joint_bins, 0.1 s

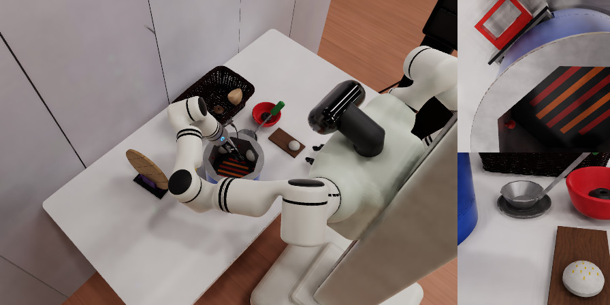R joints -39 98 22 92 -105 -35 -61, 173 -189 28, 78 13 -61, 17 -99 1, 51. L joints -58 -91 -60 -69 92 -80 247, 325 49 158, -14 -39 -91, 94 -34 -1, 45. Camera -96 540 1202, 36 -39 -85, -74 -68 0

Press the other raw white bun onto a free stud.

128 128 128 128 128 128 128 213 128 128 128 128 128 128 128 185
